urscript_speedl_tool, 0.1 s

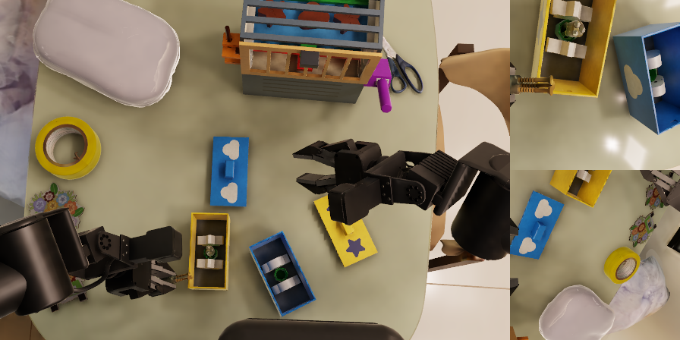R 80 922 216, -74 63 25, -15 -51 85, 34. L -156 1061 45, 47 86 -17, 8 -23 -97, 16. Camera 1168, 0 97 22, 100 0 0

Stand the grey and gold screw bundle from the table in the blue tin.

speedl(in_tool([0.019, -0.037, -0.003, 0.36, 0.04, -0.37]), a=5) # right
rq_move(174) # right
speedl(in_tool([0.119, -0.042, 0.010, -0.27, 0.33, 0.19]), a=5) # left
rq_move(255) # left
